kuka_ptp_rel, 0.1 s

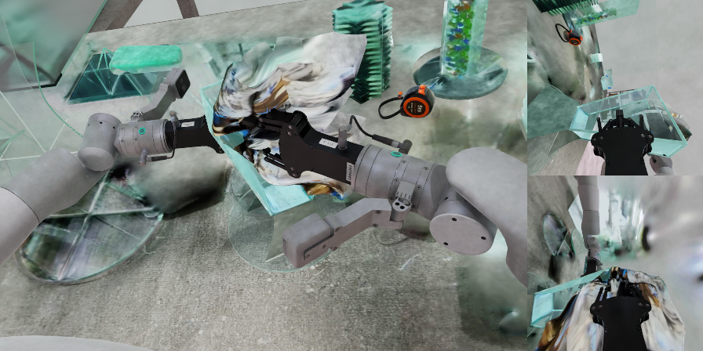R joints 35 66 -50 -114 -22 -29 -9, 410 -45 336, 35 93 10, 0 -10 99, 32. L joints -53 30 54 -58 -124 60 -18, 541 19 233, 17 -98 -6, -10 -8 99, 0. Camera 0 -204 704, 65 27 -71, 18 -96 -20

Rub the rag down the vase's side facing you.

R: PTP_REL {A1 -0.22, A2 -0.83, A3 -0.40, A4 1.22, A5 -1.64, A6 -0.84, A7 -0.83}
R: GRIP(0.0)
L: PTP_REL {A1 -0.03, A2 -0.02, A3 0.01, A4 0.05, A5 0.03, A6 0.02, A7 -0.04}
